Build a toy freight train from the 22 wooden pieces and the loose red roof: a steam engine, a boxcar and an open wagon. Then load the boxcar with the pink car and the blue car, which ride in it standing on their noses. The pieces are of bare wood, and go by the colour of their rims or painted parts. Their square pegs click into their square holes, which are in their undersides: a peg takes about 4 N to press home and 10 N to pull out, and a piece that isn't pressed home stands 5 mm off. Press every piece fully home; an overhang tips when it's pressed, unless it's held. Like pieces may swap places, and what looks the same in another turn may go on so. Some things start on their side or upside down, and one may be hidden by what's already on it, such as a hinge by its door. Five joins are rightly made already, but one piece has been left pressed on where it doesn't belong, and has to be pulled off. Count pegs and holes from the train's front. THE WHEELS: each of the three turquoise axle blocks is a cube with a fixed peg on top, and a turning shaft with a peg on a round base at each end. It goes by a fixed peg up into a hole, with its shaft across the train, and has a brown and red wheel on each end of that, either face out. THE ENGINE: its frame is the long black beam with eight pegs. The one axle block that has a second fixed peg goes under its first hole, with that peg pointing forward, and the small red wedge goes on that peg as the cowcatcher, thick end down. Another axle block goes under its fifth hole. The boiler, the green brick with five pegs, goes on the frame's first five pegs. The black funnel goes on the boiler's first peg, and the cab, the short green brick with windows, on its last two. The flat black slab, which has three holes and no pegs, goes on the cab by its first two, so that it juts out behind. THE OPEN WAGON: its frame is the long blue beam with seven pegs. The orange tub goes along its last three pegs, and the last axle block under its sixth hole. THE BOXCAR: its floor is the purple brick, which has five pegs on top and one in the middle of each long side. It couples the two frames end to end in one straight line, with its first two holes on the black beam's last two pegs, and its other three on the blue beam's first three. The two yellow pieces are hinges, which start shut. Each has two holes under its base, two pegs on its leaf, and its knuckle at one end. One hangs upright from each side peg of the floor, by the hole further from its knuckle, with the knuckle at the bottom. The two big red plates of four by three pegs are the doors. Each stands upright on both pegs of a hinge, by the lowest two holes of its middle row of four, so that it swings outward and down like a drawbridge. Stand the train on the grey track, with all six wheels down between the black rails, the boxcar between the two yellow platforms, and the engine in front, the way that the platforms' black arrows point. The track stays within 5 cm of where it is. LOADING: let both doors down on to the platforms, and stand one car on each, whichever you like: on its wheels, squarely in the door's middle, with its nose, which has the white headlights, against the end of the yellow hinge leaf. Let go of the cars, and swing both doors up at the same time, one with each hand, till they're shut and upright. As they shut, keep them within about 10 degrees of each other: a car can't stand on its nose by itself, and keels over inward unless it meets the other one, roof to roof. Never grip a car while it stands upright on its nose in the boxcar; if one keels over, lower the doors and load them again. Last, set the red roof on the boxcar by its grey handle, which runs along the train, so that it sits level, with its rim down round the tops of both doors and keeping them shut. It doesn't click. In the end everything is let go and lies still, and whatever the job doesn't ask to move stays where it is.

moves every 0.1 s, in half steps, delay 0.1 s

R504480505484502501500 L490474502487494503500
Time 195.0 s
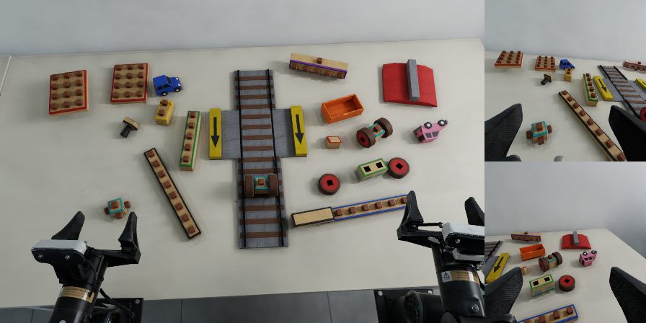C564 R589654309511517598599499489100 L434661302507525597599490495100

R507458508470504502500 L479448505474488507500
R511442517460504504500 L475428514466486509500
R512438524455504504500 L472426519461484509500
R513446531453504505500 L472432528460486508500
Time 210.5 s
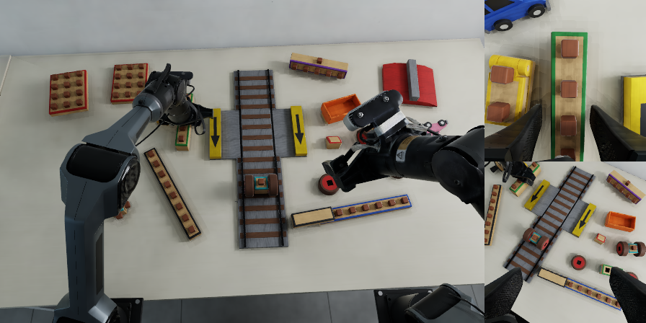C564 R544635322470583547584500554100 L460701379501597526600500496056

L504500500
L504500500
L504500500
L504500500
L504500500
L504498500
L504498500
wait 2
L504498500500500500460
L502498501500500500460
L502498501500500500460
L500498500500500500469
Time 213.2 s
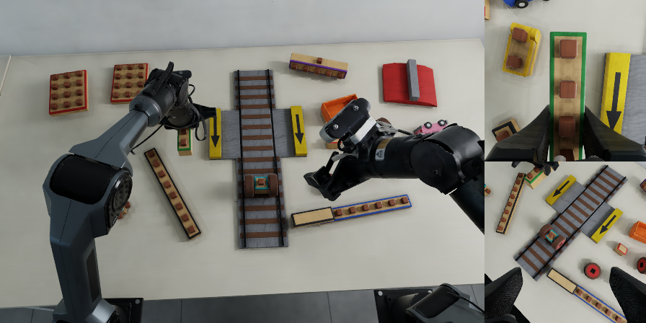C564 R534643321459584535568504573100 L463689365498597523599500511031

R460526495497476505500 L503480429502480501490
R454532494497472505500 L504478419502476501490
R464524495497478505500 L505480442503482499490
R463526497497478505500 L502482445504480500490
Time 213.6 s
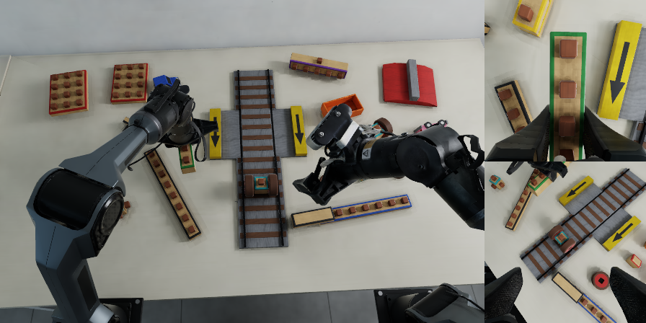C564 R528647320453583528559506581100 L464687353494598521598501522031

R459528497498476508500 L496484437504480500490
R453532496500472509500 L493486422504476500490
R463526497499478506500 L496488442504482500490
R463526497501478507500 L492492442506482501490
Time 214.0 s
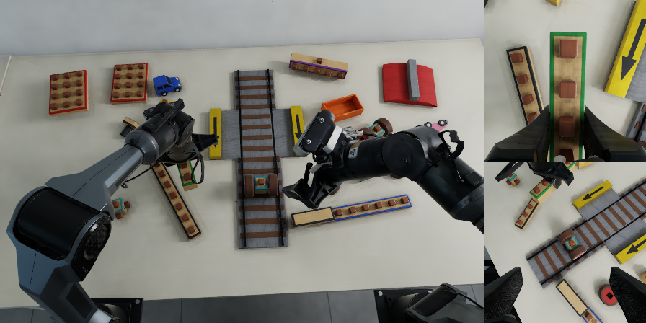C564 R523651320447582522549508587100 L463686342492598520595501532031

R461530498502478510500 L488494435506482501490
R454538499501474512500 L485496425506478501490
R462530499502480510500 L488496444504484500490
R459538501505478512500 L487502446506484501490
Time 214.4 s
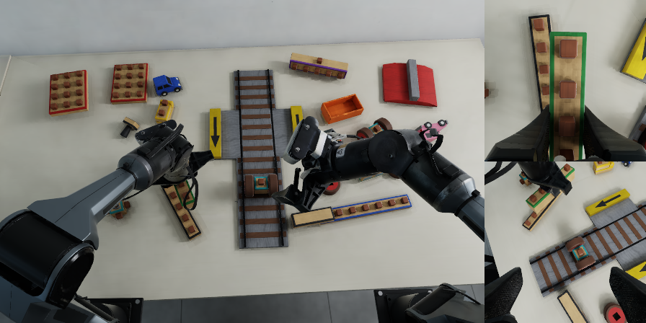C564 R516657320440579516536509593100 L460686329488597521590502543031

R453548505509474514500 L486508441507484499490
R454550506507474513500 L485510443507484499490
R460550508508480511500 L492516462504490500490
R469544509509484509500 L501518485
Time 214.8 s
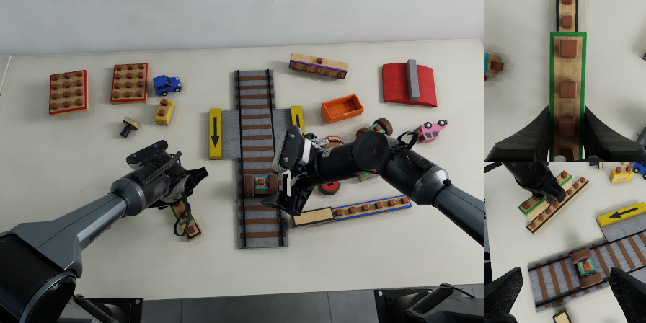C564 R510665321434574512524506597100 L458689320487597521587501550031

R475540510510488507500 L506518497
R480536508508490506500 L507518499
R484528505504492505500 L504518497
R487524503503494504500 L501512498
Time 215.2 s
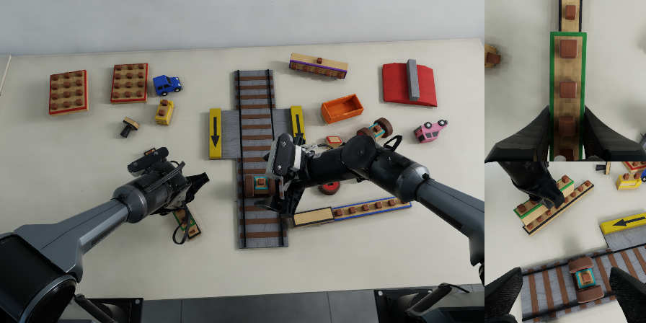C564 R507670322432572512519502598100 L460691320487597523587500550031

R490520502 L498506499
R493520501502496501500
R493520501502496501500
R493520501504496502500
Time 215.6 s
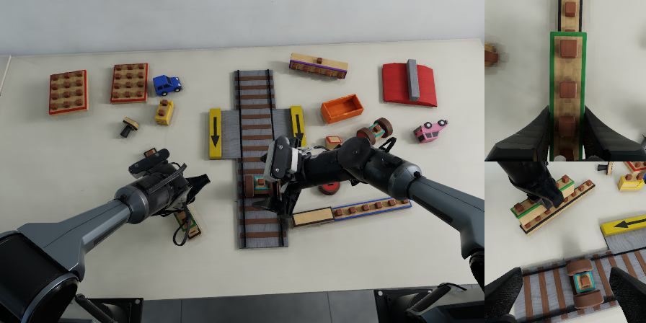C564 R506673323431572512517500599100 L460691320487597523587500550031

R493518501
R496512500
R496506498
R497504496
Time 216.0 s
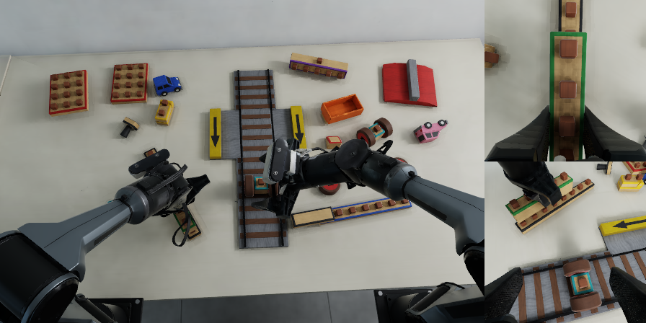C564 R506675324431571513517498599100 L459692320487596523587500550031

R497504496
R497504496
R497504496
R497504496
R497504496
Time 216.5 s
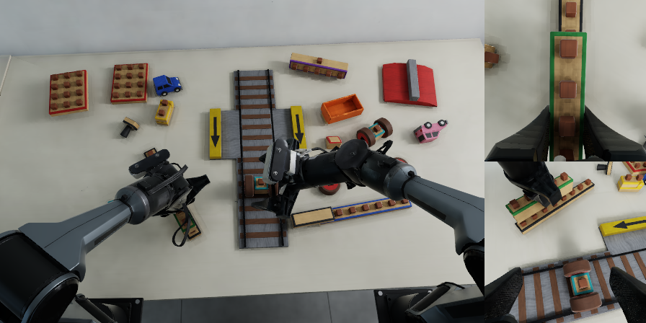C564 R506675324431571513517498599100 L459692320487596523587500550031

R497502496
R497500496
R499500497
hold
R499498497
R497498496 L504506500
R497498496 L507510499
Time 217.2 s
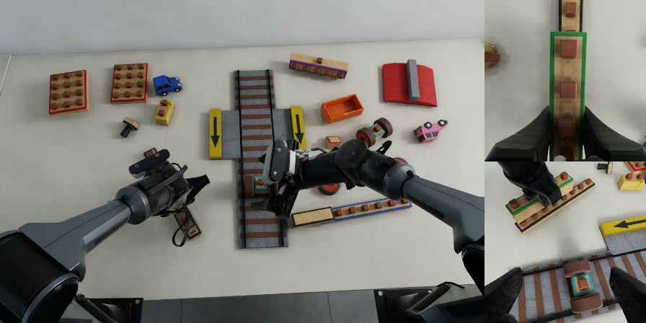C564 R506676324431571513517499599100 L460692320486596523587500550031

R498498495 L508512497
R499498497 L506510497
L504508497
L503506499
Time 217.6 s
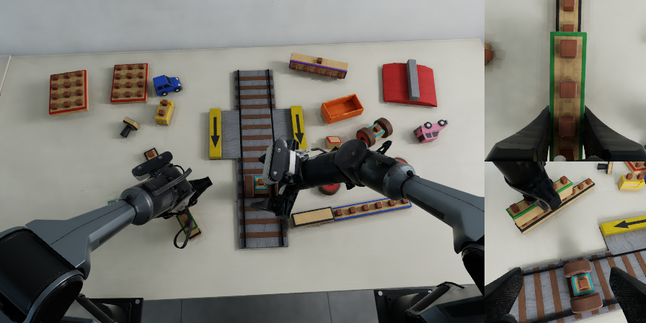C564 R506676324431571513517499599100 L461694319486596523587500550031

R499498497 L503504499
R497498496
R497498496 L501502498
hold
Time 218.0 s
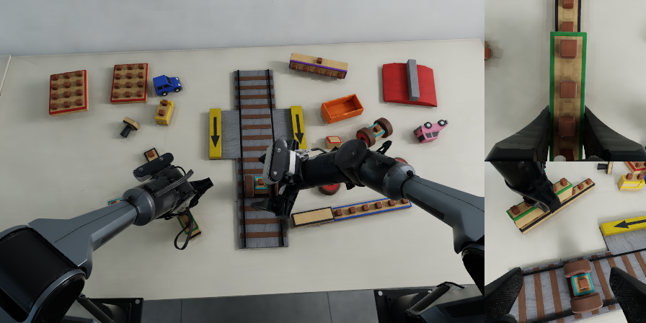C564 R506675324431571513517499599100 L461694319487596523587500550031

hold
hold
hold
hold
